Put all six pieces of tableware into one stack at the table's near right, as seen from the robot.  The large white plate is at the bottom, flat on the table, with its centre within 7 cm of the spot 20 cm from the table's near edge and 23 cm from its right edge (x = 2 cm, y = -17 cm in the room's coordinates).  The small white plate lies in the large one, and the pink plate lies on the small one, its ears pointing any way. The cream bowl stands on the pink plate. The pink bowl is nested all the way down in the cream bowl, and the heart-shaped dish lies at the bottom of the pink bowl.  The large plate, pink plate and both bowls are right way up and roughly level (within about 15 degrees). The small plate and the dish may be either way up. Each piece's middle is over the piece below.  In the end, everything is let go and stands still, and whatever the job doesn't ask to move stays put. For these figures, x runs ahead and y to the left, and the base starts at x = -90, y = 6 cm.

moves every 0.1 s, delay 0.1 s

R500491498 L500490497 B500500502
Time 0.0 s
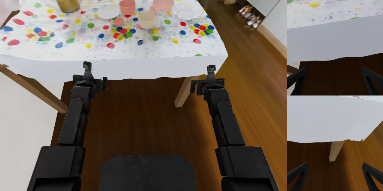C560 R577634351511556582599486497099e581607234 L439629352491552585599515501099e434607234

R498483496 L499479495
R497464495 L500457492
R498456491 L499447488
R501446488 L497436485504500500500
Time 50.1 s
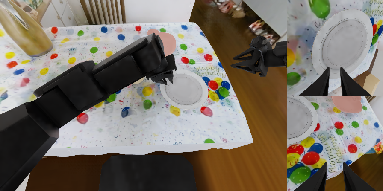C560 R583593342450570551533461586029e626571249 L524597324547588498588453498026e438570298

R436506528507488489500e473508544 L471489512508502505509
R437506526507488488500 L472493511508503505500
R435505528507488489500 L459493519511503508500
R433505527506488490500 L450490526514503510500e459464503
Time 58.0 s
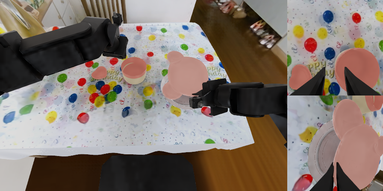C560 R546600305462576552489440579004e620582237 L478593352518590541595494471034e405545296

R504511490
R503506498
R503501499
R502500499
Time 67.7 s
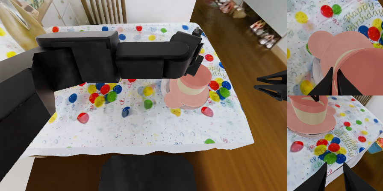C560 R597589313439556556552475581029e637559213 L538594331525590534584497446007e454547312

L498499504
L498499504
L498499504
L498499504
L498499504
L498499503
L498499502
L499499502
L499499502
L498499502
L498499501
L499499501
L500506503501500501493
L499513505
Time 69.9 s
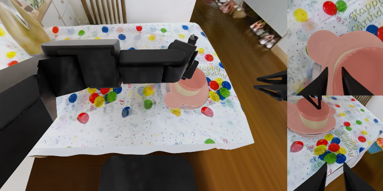C560 R597589313439556556552475581029e637559213 L537601334523590536585499447026e454551310

L502502496
L502502496
L502502497
L502491496
L503479496
L505466498
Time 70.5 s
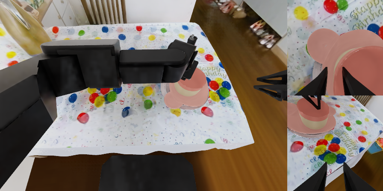C560 R597589313439556556552475581029e637559213 L536601333521591534586499449027e454549311

L507454500502503499500
L500462500502504499505
L493473499502505499505
L472491499500508501500
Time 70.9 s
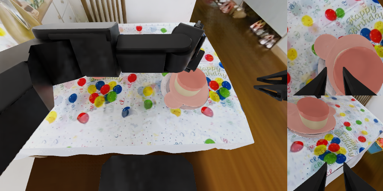C560 R597589313439556556552475581029e637559213 L537590333522591535584500446029e452543313

L453499505501509502500
L436504509502509502500
L433506505501513503500
L431507503501513503500
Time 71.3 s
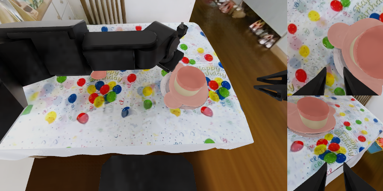C560 R597589313439556556552475581029e637559213 L516592334525592531571504430031e430540309

L430508504501512503500
L431509503500513504500
L430508505501512504500
L429508507502511504500
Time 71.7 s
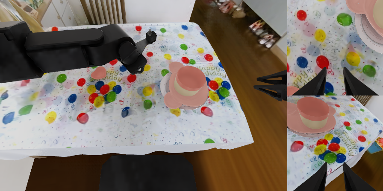C560 R597589313439556556552475581029e637559213 L491596335529592527553508416031e405536298

L427508510502511504500e454485464
L426509512502510505500e461487466
L428510513501508504500
L443511512502505504500
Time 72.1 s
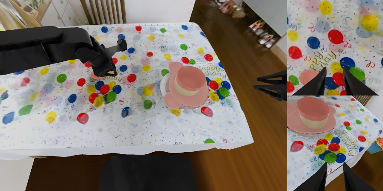C560 R597589313439556556552475581029e637559213 L466601336531593521532511406031e390531287

L455514512502502504500
L476516507
L487517506
L494511503
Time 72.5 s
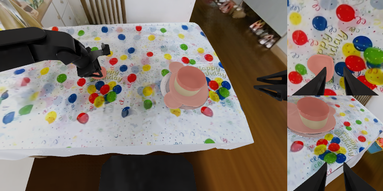C560 R597589313439556556552475581029e637559213 L455605340529593524530515406031e387529283

L497507499
L500505497
L500505497
L500504497
L500505497
L500505497
L500505497
L500504497
L500504497
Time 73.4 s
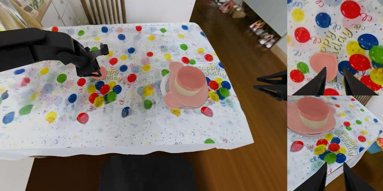C560 R597589313439556556552475581029e637559213 L454606341528593524530515406031e387530283

L500503498
L500503498
L500503498
L500503498
L500503498
L500502499
hold
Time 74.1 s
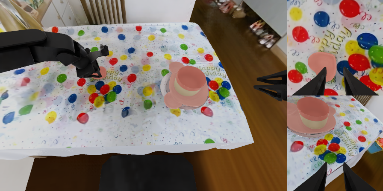C560 R597589313439556556552475581029e637559213 L454607340528593523530514406031e387530284

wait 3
L501510501
L500520501499499500500
L499525500
L498523501
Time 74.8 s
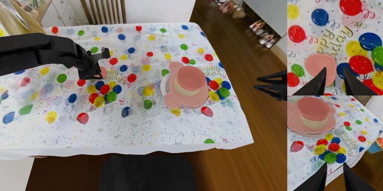C560 R597589313439556556552475581029e637559213 L454613340528593522530513406031e388532285

L498511502
L498503501
hold
hold
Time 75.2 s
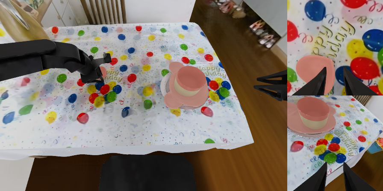C560 R597589313439556556552475581029e637559213 L454616341528593522531513406031e389534285

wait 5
L500499501501500500469
L499499501501500500469
L500499500500500500483
hold
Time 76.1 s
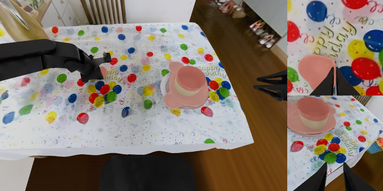C560 R597589313439556556552475581029e637559213 L454616341528593523531514406004e389534285

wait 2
L500490500
L500479500
L502466500
L505454501
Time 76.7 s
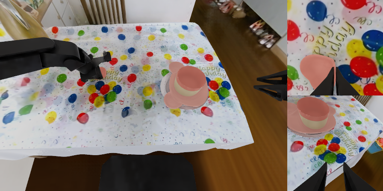C560 R597589313439556556552475581029e637559213 L454613339526594520532511406002e389532285

L512444502503500499498
L520438501503501498498
L539447495503504497498
L551459492502505498498e513500514
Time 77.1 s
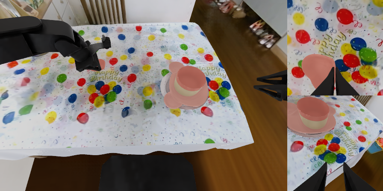C560 R597589313439556556552475581029e637559214 L459594339526594520534511407002e389527286

L568475485500509497498e525511525
L578482483500510495498
L573492477498509497498
L570493478497508498498
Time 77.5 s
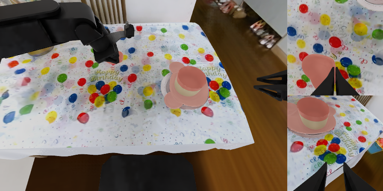C560 R597589313439556556552475581029e637559213 L483586335528594519527511404002e399528295

L569493478497509498498
L570492480498509497498
L568491480498508497498
L566491482498507498498
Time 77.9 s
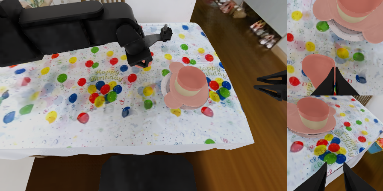C560 R597589313439556556552475581029e637559213 L510584327532594512517507402002e418531306

L566491484498506499498
L565491487498505499498
L561492488498505499498
L556492489498505499498
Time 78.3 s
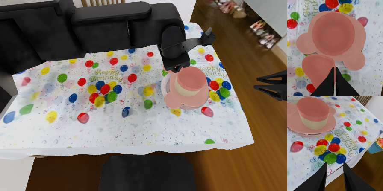C560 R597589313439556556552475581029e637559213 L535582319534594505509502400002e439533313

L542496494499503499498
L531501498e531491504
L515508502e516492502
L503512504501501501498
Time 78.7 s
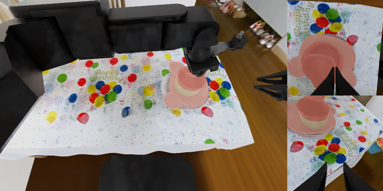C560 R597589313439556556552475581029e637559213 L548584316535594502506500400002e452533315

L500506504
L499502503
L499499503
L500499502
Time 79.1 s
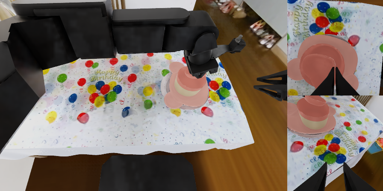C560 R597589313439556556552475581029e637559213 L548586317535594502506500400002e453533315

L500500502
L500500502
L500499502
L500499502
L500499502
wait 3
L500508501
L501515501500500501498
L500523502
L502529500
L502529496
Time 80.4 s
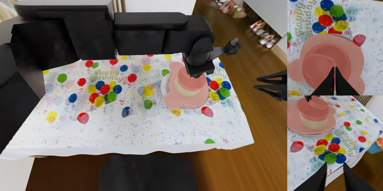C560 R597589313439556556552475581029e637559213 L548592320535594505506503400002e453534315

L501523496
L502516497
L502515497
L502511496499500500514
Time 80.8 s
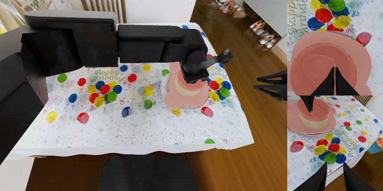C560 R597589313439556556552475581029e637559213 L548598320534594504506502400002e454538314

L502506495499500500510
L503502496499500500507
L503502495
L503501495
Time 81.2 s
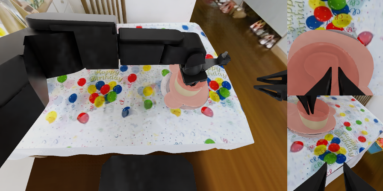C560 R597589313439556556552475581029e637559213 L548600320534594504506502400011e454539314

L502502496
L503492496
L503482496
L504469496
L506458496
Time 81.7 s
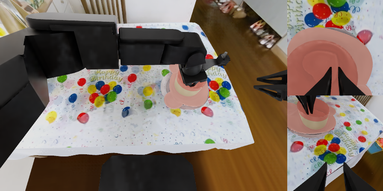C560 R597589313439556556552475581029e637559213 L547598319531595502508500400011e454537314

L506458498502502497500
L504468496502502497500
L493481482500501498519
L485484473500501499519
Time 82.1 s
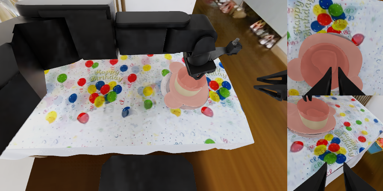C560 R597589313439556556552475581029e637559213 L548587317533594504508501400019e452533315

L474486462500502499511
L469488456
L470490454500503498500
L474492457499504498500e478493498
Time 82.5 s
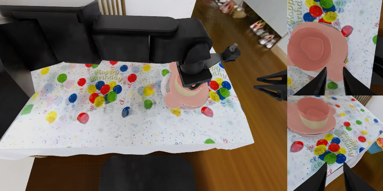C560 R597589313439556556552475581029e637559213 L537583305533594505509503400029e445533314

L480496466499503499500e486491499
L482499475499503501500
L491494489
L495495497
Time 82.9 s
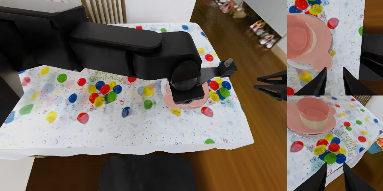C560 R597589313439556556552475581029e637559213 L532583295534594502506500400029e441532314

L497496500
L497496500
L497496500
L497496500
L497496500
L497496500
L498497501
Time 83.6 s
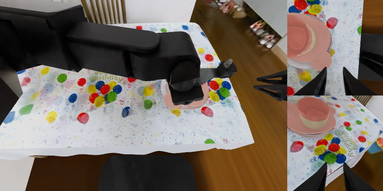C560 R597589313439556556552475581029e637559213 L531582295534594503506501400029e440532314

L499498500
hold
hold
hold
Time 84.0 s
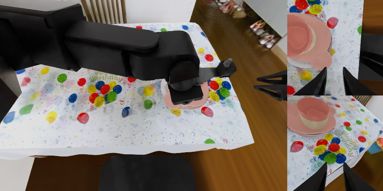C560 R597589313439556556552475581029e637559213 L531582295534594503506501400029e440532314

hold
hold
hold
hold
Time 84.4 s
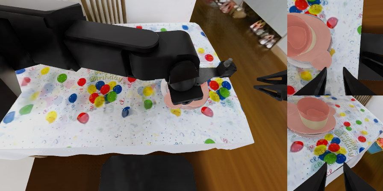C560 R597589313439556556552475581029e637559213 L531582294534594503506501400029e440531314

hold
hold
hold
hold
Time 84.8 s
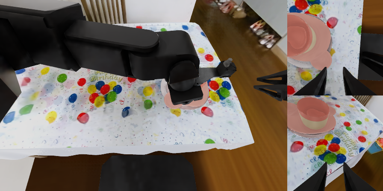C560 R597589313439556556552475581029e637559213 L531582294534594503506501400029e440531314

done
